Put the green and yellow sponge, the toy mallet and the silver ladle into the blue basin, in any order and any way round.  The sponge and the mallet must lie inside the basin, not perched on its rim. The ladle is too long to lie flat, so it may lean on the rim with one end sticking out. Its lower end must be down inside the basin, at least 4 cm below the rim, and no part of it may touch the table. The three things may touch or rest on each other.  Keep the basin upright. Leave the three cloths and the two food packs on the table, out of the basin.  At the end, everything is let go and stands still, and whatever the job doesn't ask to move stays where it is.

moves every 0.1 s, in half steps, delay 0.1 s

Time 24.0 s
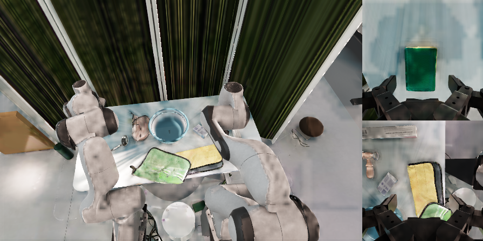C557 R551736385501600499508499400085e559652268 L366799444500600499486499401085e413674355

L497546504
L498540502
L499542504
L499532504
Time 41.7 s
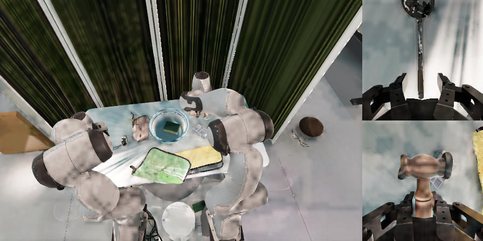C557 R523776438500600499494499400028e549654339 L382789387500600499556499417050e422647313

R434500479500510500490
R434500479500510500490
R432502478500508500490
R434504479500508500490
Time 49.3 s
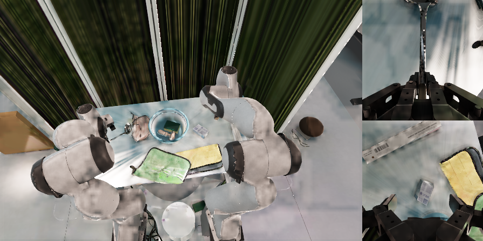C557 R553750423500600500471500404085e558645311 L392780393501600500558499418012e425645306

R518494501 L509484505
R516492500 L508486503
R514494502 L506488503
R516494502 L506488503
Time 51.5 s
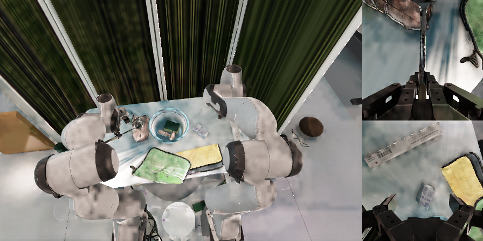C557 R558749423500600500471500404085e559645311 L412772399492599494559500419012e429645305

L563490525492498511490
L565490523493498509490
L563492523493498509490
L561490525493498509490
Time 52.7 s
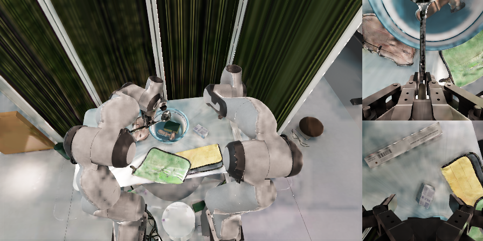C557 R558749423500600500471500404085e559645311 L453767414473594479561500421012e440651326

L563516525490500511490
L546538519493500507490
L526556514
L511564506
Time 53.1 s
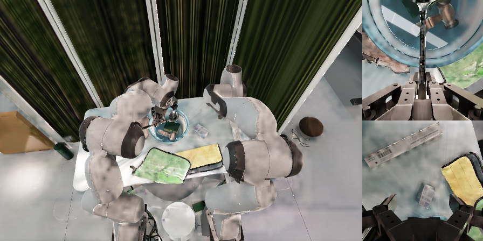C557 R558749423500600500471500404085e559645311 L462774417467591474562500421012e444656336

L511542506
L510530503
L504526503
L500530500
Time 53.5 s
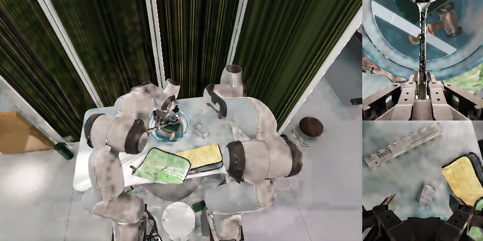C557 R558749423500600500471500404085e559645311 L464781418467591475562500421012e446659340

L500528500
L502520500
L502518500
L502520500
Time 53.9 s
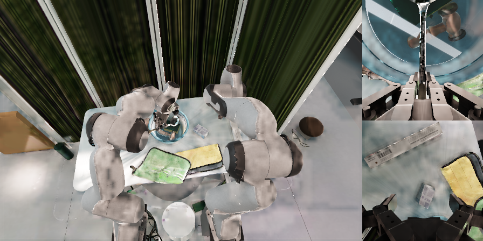C557 R558749423500600500471500404085e559645311 L464786418467591474562500421012e446660342

L502518500
L502516502
L502516500
L502512500
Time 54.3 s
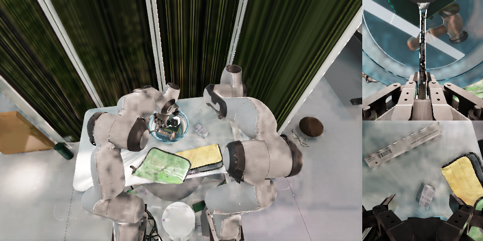C557 R558749423500600500471500404085e559645311 L464788418467591474562500421012e446661343

L502508500
hold
hold
hold
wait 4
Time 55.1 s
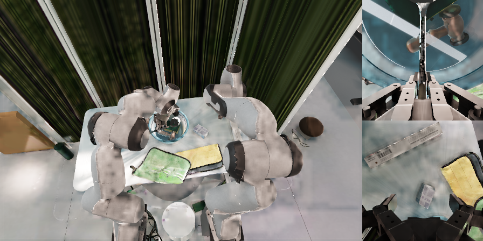C557 R558749423500600500471500404085e559645311 L464789418468591475562500421012e447661344

L500500500500500500528
L500498500500500500528
L500498500500500500528
L500498500500500500519
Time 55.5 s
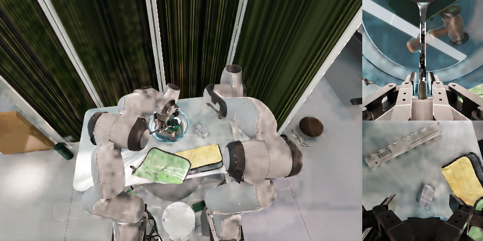C557 R558749423500600500471500404085e559645311 L464789418468591475561500421031e446661343

L502484500500500498509
L504470503503500496500
L500426502507500491500
L496394499510500487500
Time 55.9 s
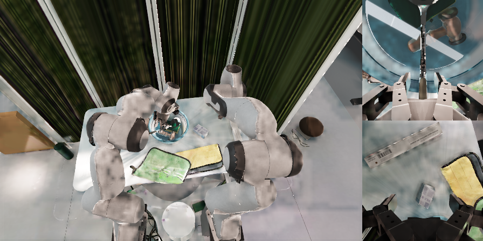C557 R558749423500600500471500404085e559645311 L465783419470593477561500421040e445658338

L469384488510500485540
L448398479510500485540
L427424472508500485540
L419430470510500487532
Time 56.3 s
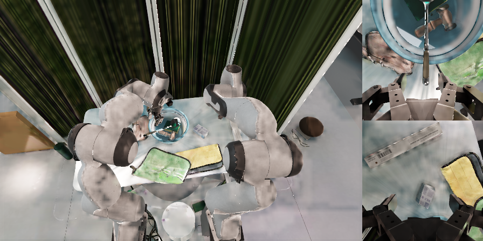C557 R558749423500600500471500404085e559645311 L455760416481597485561500421062e439649320

L416430468510500487523
L418430468510500485513
L418432468510500485500
L418432468510500487500
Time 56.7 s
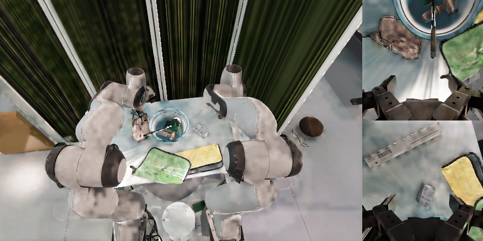C557 R558749423500600500471500404085e559645311 L437744411491599492562500421085e433645302

L426434469508500489500
L431436472508500489500
L444452480507500491500
L456464482505502493500
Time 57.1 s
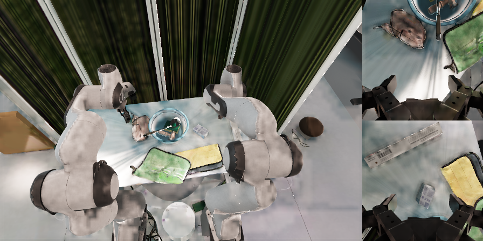C557 R558749423500600500471500404085e559645311 L422731405498600499562500422085e431644289

L481484489
L496496497
L504502503
hold
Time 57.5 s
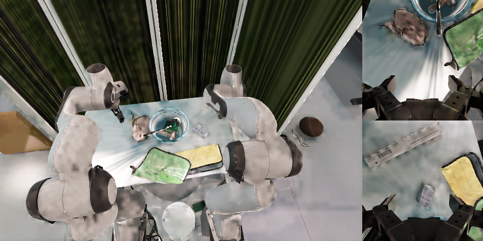C557 R558749423500600500471500404085e559645311 L420729404500600500561500421085e430645285

hold
hold
hold
hold
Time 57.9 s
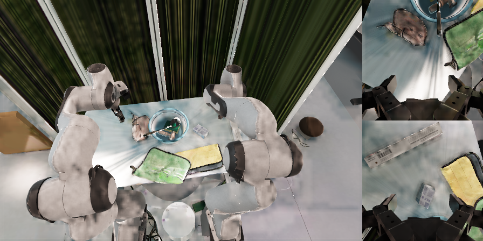C557 R558749423500600500471500404085e559645311 L419729404500600500561500421085e430645286

hold
hold
hold
hold
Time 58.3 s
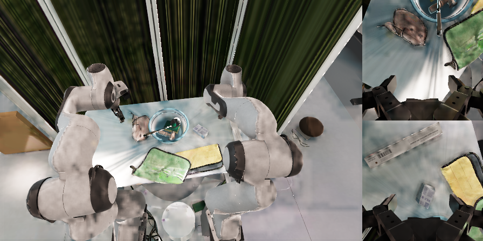C557 R558749423500600500471500404085e559645311 L419729404500600500561500421085e430645286

hold
hold
hold
hold
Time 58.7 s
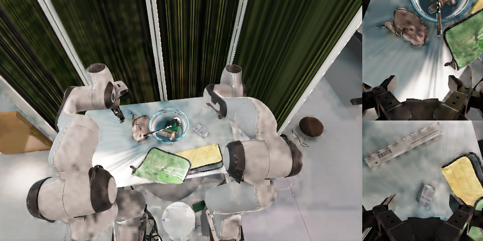C557 R558749423500600500471500404085e559645311 L419729404500600500561500421085e430645286

done
